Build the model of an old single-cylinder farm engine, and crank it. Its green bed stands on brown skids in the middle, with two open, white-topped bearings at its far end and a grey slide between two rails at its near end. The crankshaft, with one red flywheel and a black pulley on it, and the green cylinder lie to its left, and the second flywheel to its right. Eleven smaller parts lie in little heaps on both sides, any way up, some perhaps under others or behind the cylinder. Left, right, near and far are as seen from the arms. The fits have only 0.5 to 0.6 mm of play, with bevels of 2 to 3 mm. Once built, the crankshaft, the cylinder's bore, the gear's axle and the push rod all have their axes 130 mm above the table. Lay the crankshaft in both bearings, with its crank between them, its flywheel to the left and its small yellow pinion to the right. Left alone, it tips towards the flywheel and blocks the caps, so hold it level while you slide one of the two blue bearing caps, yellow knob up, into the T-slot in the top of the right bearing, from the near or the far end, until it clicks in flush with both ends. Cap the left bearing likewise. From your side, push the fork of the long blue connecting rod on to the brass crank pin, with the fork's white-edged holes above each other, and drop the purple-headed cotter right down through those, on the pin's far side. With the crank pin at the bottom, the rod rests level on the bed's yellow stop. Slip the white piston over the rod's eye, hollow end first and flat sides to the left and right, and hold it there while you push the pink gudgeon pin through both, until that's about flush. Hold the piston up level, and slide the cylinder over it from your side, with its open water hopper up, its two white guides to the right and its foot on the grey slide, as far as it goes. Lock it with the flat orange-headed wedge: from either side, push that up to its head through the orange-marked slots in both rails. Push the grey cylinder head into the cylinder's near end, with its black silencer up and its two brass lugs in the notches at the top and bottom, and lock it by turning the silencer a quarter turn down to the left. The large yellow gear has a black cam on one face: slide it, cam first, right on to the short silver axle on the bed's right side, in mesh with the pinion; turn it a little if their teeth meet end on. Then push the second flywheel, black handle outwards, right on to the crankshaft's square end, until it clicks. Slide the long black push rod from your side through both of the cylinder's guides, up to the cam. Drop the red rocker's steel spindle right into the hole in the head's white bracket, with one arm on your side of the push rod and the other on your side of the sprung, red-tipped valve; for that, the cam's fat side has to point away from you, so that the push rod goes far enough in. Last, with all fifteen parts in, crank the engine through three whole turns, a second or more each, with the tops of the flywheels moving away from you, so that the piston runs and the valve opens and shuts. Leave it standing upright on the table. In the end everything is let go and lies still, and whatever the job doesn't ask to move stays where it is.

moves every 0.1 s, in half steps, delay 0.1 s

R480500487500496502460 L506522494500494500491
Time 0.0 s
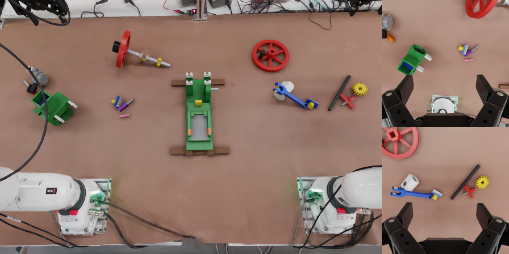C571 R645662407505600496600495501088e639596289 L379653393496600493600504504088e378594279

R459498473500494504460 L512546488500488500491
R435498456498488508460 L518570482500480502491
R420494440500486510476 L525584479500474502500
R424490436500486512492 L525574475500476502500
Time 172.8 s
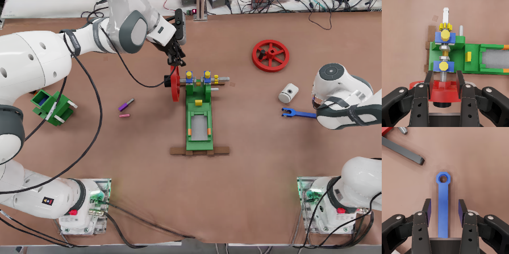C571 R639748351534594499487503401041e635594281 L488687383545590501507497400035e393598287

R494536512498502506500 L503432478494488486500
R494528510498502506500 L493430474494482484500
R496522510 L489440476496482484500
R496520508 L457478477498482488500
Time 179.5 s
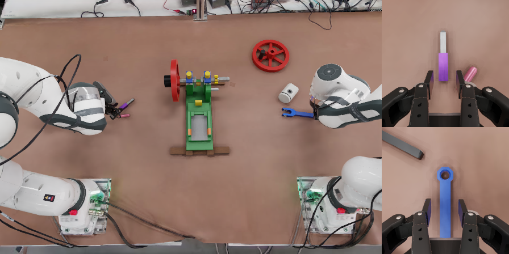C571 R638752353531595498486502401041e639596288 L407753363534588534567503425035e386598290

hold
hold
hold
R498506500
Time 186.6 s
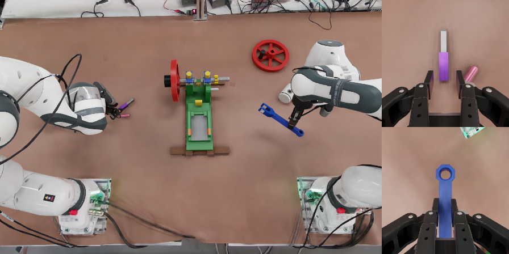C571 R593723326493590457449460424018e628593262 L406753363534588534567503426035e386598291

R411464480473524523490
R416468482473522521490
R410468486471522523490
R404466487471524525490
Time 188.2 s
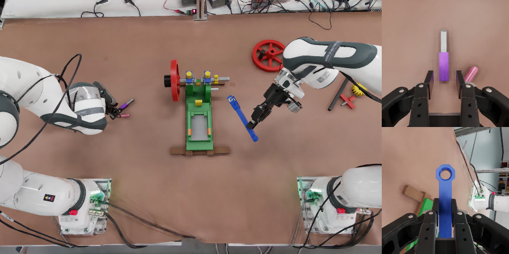C571 R546709321439550439453415477018e629596285 L406753363534588534567503426035e386598291

R402464515469528535490
R398464517467528537490
R395466521469528539490
R393468523471528541490
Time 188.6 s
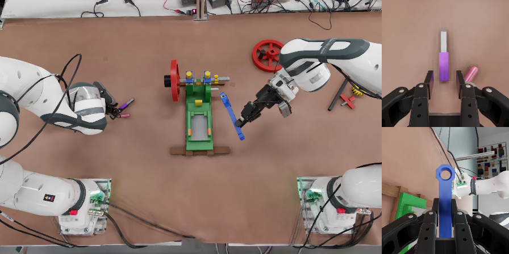C571 R533706323424531443464407499018e629598293 L406753363534588534567503426035e386598291

R419474520479520531490
R419478524481522532490
R411478530481524534490
R425478528487520528490
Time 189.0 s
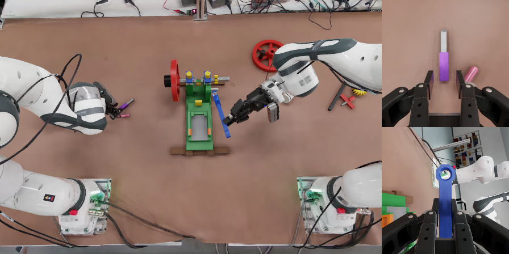C571 R522704325415514449476404514018e628602301 L406753363534588534567503426035e386598291

R421490530487520526490
R413496540487522526490
R415498540489522526490
R419514546489522526490
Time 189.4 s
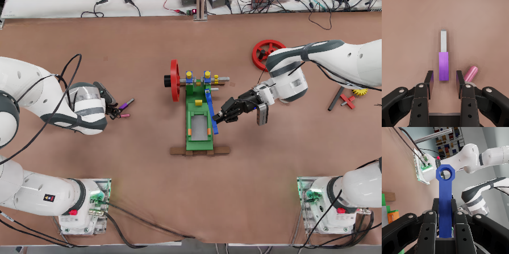C571 R513704328411504455484404522018e626607309 L406753362534588534567503426035e386598291

R425530554489522524490
R442540558491522524490
R456546561491520522490
R470546559496516518490
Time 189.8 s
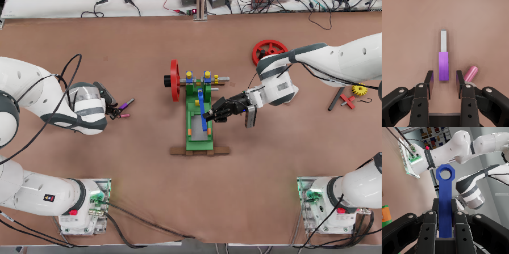C571 R505712333407494463494405531018e624618320 L406753362534588534567503426035e386598291

R479540555500514514490
R483518544504510512490
R485508536506506510490
R487502528506504508490
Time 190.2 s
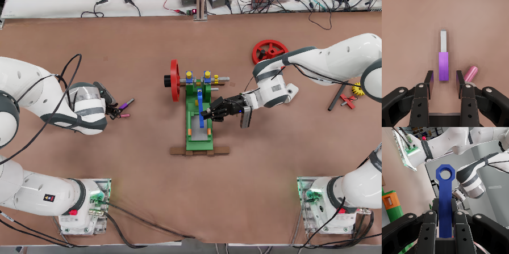C571 R504719338406491466497406533018e624625327 L406753362534588534567503426035e386598291

R489498522508504506490
R492498518508502506490
R492500518508502506490
R494502518508502506490
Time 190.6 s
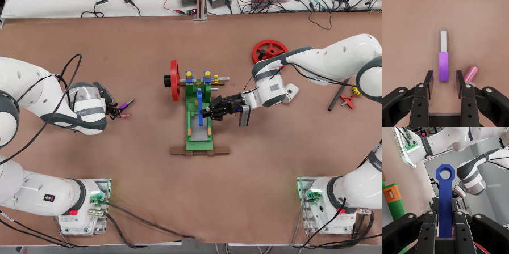C571 R504721340406491467497406533018e623627328 L406753362534588534567503426035e386598291

R494504518508502506490
R494506518508500506490
R494502516508500508490
R492498512508500508490
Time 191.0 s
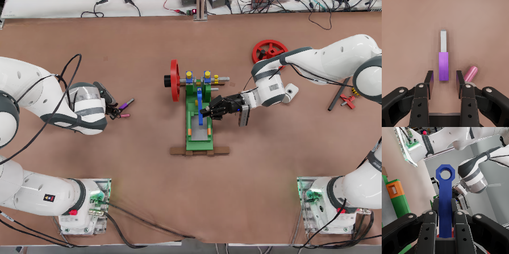C571 R504723342406491467497406533018e623629330 L406753362534588534567503426035e386598291

R492492510508502508490
R494488508508502506490
R494486506508502506490
R496484506508502506490
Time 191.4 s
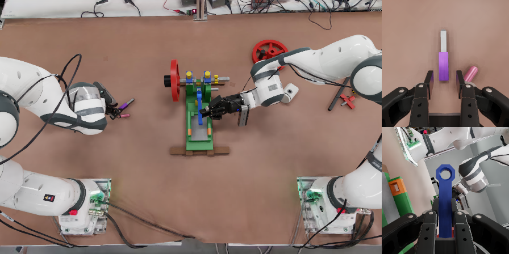C571 R503724342406491467498406533018e623630330 L406753362534588534567503426035e386598291

R496484506508502506490
R496484506508502506490
R496484506508502506490
R496484506508502506490
R496484506506500506490
R496486506504500504490
R498488502
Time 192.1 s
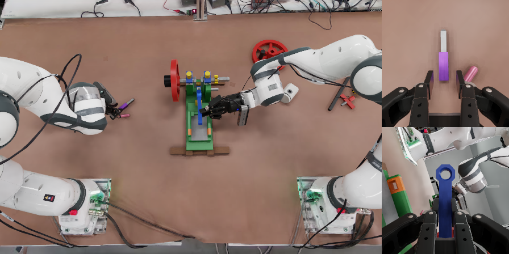C571 R503723343406490467499405531018e623630330 L406753362534588534567503426035e386598291

R498490500
R500492498
R500492498
R500492498
R500492498
R500492498
R500492500
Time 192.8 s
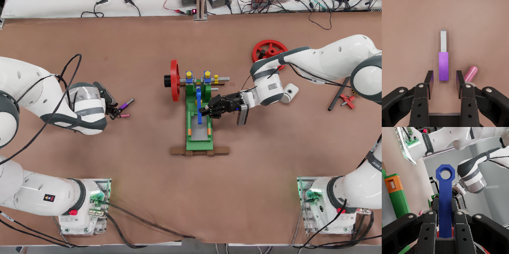C571 R502723343406490467500405530018e623630330 L406753362534588534567503426035e386598291

R502494500
R502496502
R504498502
R504498502
R504498502
R504498502
R504498500
R504498500
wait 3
R502498504500500496490
R502498508498500490490
R502500512498500490490
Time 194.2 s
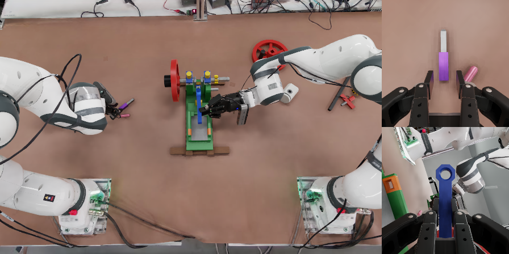C571 R503722343406490468500405530018e623630330 L406753362534588534567503426035e386598291

R500502516498500490490
R500502514498500492490
R498502510498500492490
R500504506496500492490
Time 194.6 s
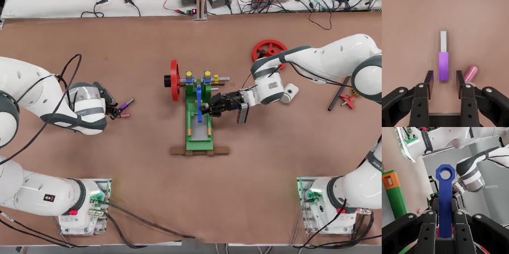C571 R503722345406490468500404529018e623630330 L406753362534588534567503426035e386598291

R500504504496498492490
R500504504496498492490
R498504504496498492490
R498504504496500492490
R498504504496500492490
R498504504496500492490
R498504504496500492490
R498504504496500492490
R498502504496500492490
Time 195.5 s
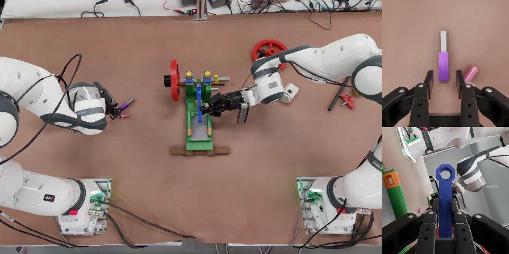C571 R503723345406491468499405530018e623630330 L406753362534588534567503426035e386598291

hold
hold
hold
hold
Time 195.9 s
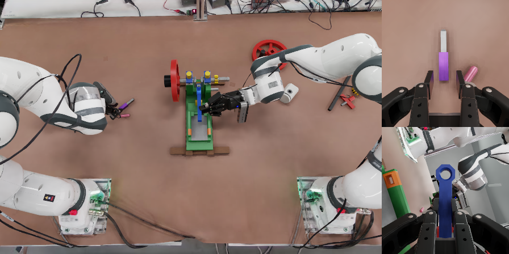C571 R503722345406493468497405531018e623629330 L406753362534588534567503426035e386598291

hold
hold
hold
hold
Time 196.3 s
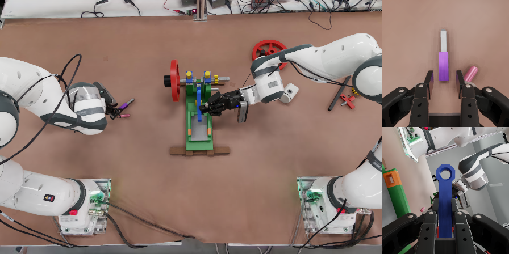C571 R502723345406494468496405531018e623629330 L406753362534588534567503426035e386598291

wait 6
R502498504
R500500508
R500502512
R500504518
R499504522
R497506526
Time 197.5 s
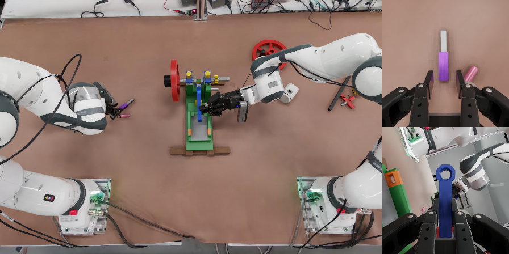C571 R503723346406494468495405531018e623629329 L406753362534588534567503426035e386598291

R497506524
R497506520
R498506514
R498506512
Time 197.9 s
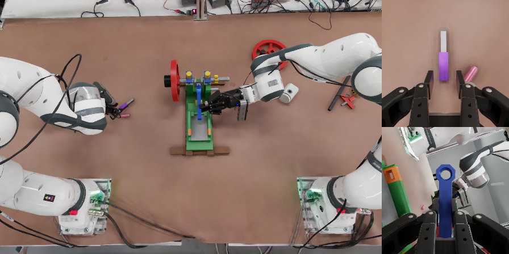C571 R502723347405495468495405531018e622629329 L406753362534588534567503426035e386598291

R498506510
R498506510
R498506510
R498506510
R498506510
R498506510
R498506508
R498506506
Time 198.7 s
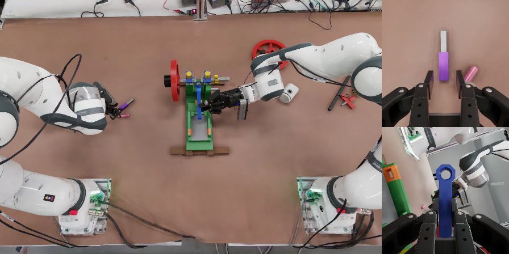C571 R502723348405495468495405531018e622629330 L406753362534588534567503426035e386598291

R498506506
R498504504
hold
hold
